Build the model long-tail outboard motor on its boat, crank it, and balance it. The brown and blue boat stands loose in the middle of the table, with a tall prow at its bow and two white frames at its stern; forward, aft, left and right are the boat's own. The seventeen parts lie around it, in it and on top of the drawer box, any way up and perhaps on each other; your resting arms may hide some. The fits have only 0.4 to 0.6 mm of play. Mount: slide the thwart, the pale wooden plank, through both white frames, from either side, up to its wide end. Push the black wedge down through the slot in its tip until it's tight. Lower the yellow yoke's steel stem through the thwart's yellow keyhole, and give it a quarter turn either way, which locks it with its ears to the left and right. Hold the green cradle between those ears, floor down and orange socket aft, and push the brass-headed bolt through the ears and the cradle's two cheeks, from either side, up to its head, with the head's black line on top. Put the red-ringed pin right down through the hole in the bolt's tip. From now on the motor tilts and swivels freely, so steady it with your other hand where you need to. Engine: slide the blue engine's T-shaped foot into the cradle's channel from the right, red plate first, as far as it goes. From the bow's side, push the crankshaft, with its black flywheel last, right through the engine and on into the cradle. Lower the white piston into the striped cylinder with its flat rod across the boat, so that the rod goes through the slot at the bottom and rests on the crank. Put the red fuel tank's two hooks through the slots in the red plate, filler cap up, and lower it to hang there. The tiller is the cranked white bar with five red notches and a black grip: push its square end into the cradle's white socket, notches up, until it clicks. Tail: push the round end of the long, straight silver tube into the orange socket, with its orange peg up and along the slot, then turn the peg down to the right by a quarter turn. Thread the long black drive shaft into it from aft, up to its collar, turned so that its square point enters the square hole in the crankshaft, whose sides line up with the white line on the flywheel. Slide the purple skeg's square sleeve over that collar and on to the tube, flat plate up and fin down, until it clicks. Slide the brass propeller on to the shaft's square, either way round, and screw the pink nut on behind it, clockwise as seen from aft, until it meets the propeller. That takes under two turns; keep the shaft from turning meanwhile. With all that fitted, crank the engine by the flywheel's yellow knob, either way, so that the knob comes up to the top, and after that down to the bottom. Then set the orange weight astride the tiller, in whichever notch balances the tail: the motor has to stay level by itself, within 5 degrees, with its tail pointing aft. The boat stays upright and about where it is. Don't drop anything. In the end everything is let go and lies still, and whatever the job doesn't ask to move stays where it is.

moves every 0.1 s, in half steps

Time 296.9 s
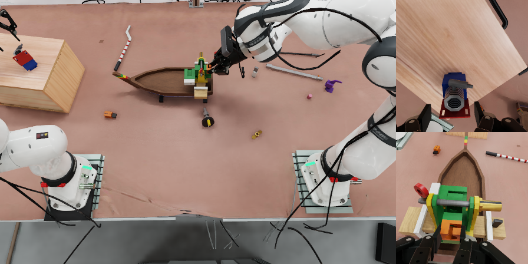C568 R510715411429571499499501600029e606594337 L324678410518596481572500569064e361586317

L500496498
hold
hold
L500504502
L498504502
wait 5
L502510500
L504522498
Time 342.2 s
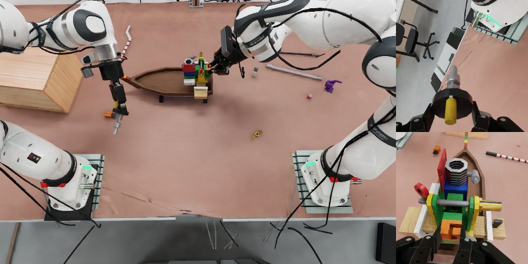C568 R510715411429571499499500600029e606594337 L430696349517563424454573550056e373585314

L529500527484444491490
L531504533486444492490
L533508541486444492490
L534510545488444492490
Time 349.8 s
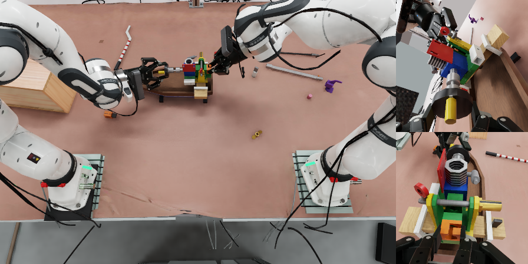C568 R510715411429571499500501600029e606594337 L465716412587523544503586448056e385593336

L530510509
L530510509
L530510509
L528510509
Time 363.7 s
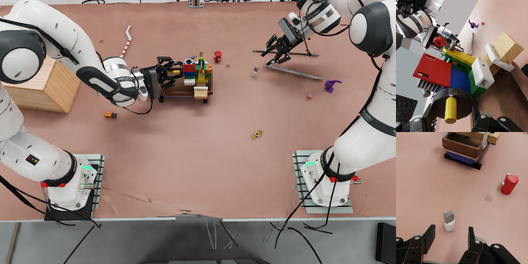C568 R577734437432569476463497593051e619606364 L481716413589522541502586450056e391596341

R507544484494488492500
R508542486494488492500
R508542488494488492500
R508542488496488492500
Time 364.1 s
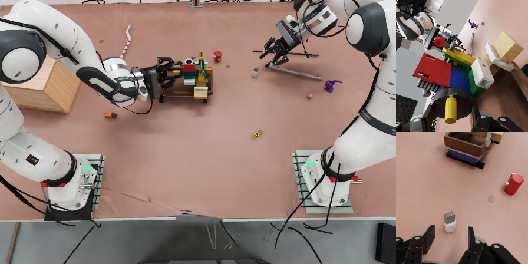C568 R576737436432569474461497592051e618608366 L481716413589522541502586450056e391596341

R510540488496490492500
R512536490496490492500
R514532490496492492500
R516528493496492492500
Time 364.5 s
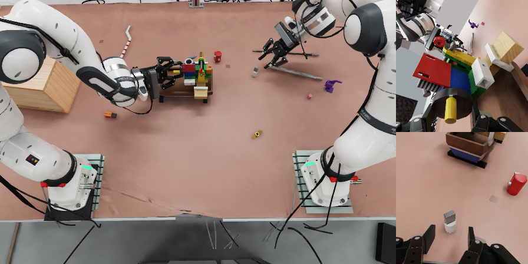C568 R575738436433569473460497591051e618609367 L481716413589522541502586449056e391596341

R516526493496494492500
R516526493494494492500
R516526493494494492500
R514522494496494492500
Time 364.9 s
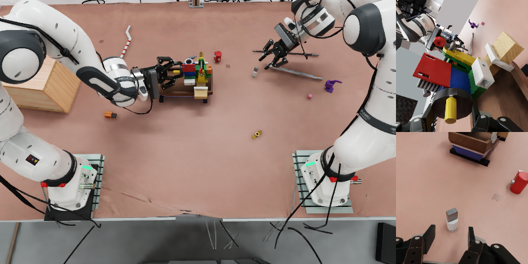C568 R576740435434570471458498591051e617610367 L481716413589522541502586449056e391596341

R510516496496496494500
R506506498
hold
R500494500
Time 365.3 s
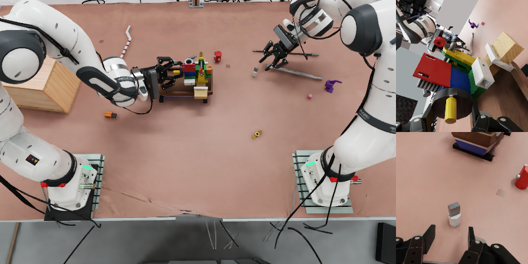C568 R577742435436571469456499590051e617611369 L481716413589522541502586449056e391596341

R500494498
R500494496
R500496496
R500496496
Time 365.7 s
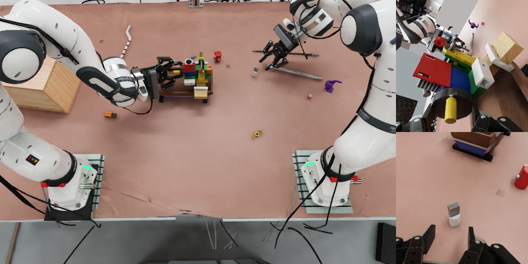C568 R577742435436571469456500590051e617611369 L481717413589522541502586450056e391596341

R500496496
R500496498
R498496498
hold
R488508494
R478520489500498500500
R471528485
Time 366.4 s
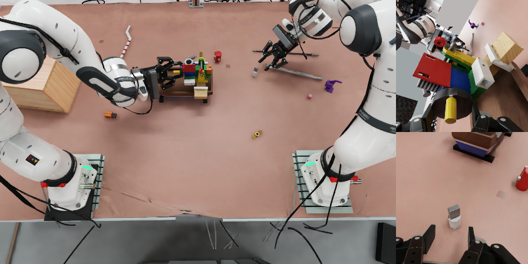C568 R576742435437571468455500590051e616611369 L481716413589522541502586450056e391596341

R469536485
R474538489
R478538493
R480534497
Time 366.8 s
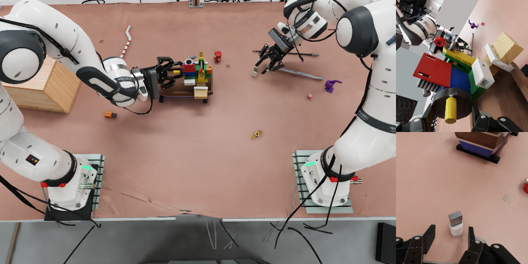C568 R573745432438571466453502588051e614612369 L481716413589522541502586450056e391596341

R480532499504506502500
R480530501504506502500
R482526503504506504500
R480526503504506504500e508508510
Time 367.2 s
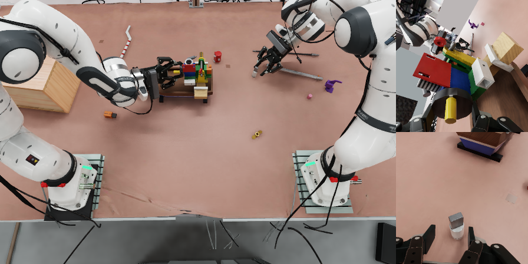C568 R572747431439571465453502588051e614613370 L481716413589522541502586450056e391596341

R478526503504506504500e510508510
R482524505504506504500
R488520506504508504500
R494516508504508504500
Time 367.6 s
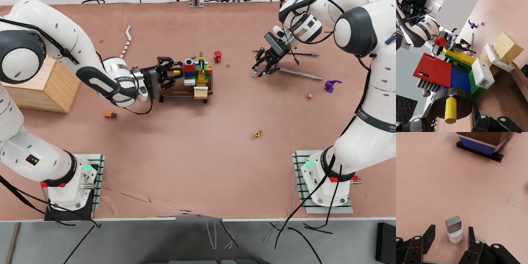C568 R570749430439571465453502588051e614614370 L481716413589522541502586450056e391596341

R496514508504508504500
R496512508504508504500
R494512506504506504500
R494510504502506504500
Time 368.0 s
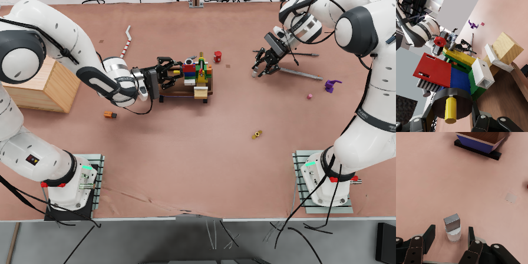C568 R570749431438571467454501589051e615614370 L481716413589522541502586449056e391596341

R496508504
R498504504
hold
hold
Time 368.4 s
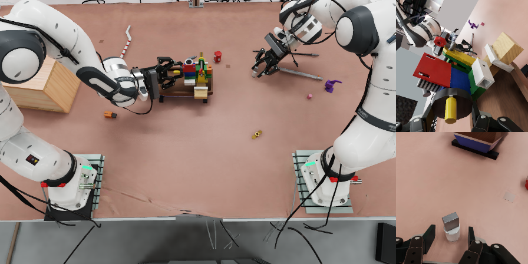C568 R569750431436570468456500590051e615614371 L481716413589522541502586449056e391596341

hold
hold
R500500500500500500460
R500500500500500500460
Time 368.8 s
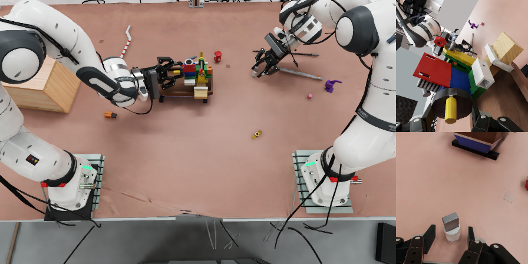C568 R569750431436570468456500590051e615614371 L481716413589522541502586449056e391596341

R500500500500500500460
R500500500500500500465
R500500500500500500478
R500500500500500500478
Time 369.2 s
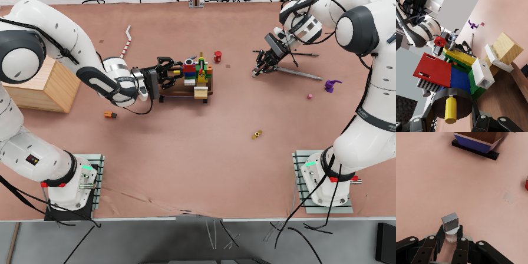C568 R569750431436570469456500590022e615614371 L481716413589522541502586449056e391596341

R500500500500500500478
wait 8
R500492500
R500482500
R500466500
R500450500
R502422498502500496490
R504398492502500494490
R517382479507500478490
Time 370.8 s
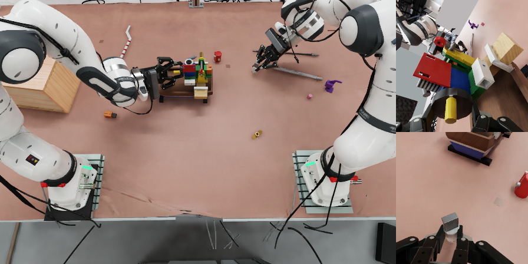C568 R569743434436571471456497590022e616610367 L481716413589522541502586449056e391596341

R529378461511498464490
R536382449516498453490
R536388441520500449490
R536402439522500449490
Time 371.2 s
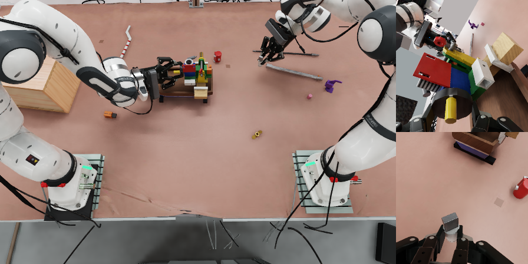C568 R572728431453585477455499589022e617598352 L481716413589522541502586449056e391596341

R538414441524500451490
R540428447526498451490
R542438451528496453490
R538446455530492455490
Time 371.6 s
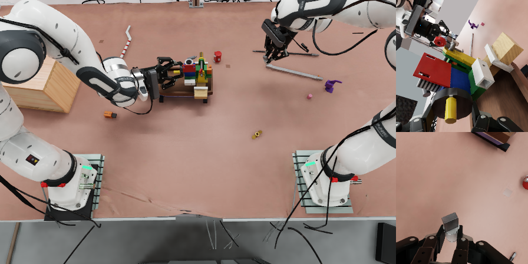C568 R576719425476596488452499588022e621590337 L482716413589522541502586449056e391596341

R536450455530488457490
R530468453529480463490
R524482451529474467490
R515510459531474467490
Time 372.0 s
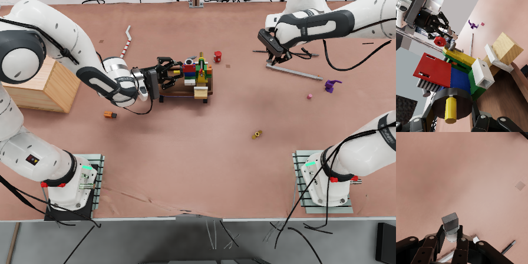C568 R580716420496600500442498581022e624587328 L482716413589522541502586449056e391596341

R507530470533476467490
R499540482535480465490
R492542492535484463490
R488542502535488461490
